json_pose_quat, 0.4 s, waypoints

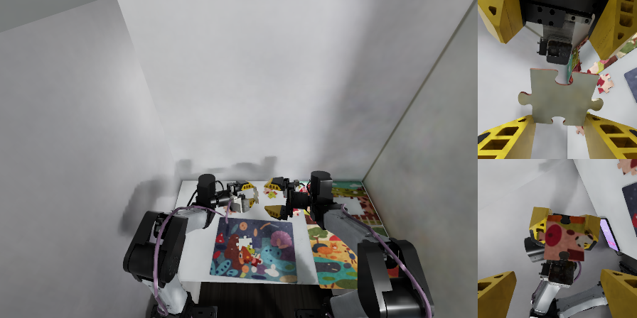R 323 -45 212, 22 96 -15, -44 -5 -90, 81. L 365 9 176, 31 -94 -13, -60 -8 -79, 44. Camera -97 28 821, 71 4 -71, 3 -100 -3
{"right": {"position": [0.323, -0.045, 0.212], "rotation": [0.647, -0.720, 0.244, 0.069], "gripper": 0.081}, "left": {"position": [0.365, 0.009, 0.176], "rotation": [0.108, 0.347, -0.668, 0.649], "gripper": 0.044}}

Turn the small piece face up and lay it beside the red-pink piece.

{"right": {"position": [0.327, -0.047, 0.216], "rotation": [0.648, -0.720, 0.243, 0.049]}, "left": {"position": [0.370, 0.014, 0.194], "rotation": [0.074, 0.304, -0.674, 0.669], "gripper": 0.033}}
